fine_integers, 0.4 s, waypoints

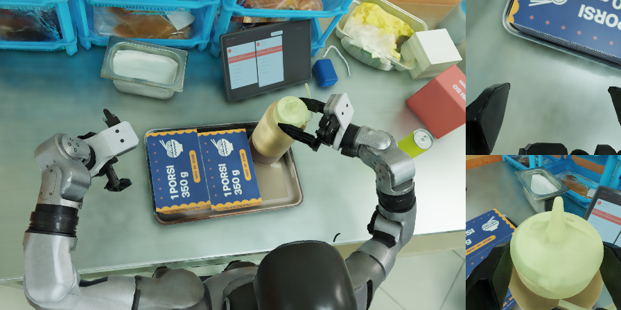R 342 -93 194, 54 76 -35, 82 -58 1, 63. L 270 233 100, 21 -48 -85, -91 -41 1, 81. Camera -3 194 849, 36 -23 -91, -7 -97 22
34250,-9258,19386,-19729,-10267,-13780,6256,26980,23270,10042,23188,-14967,6542,8115

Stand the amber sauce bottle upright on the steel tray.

34355,-9358,19371,-19739,-10204,-13831,5363,26980,23258,10049,23170,-14982,6522,8100
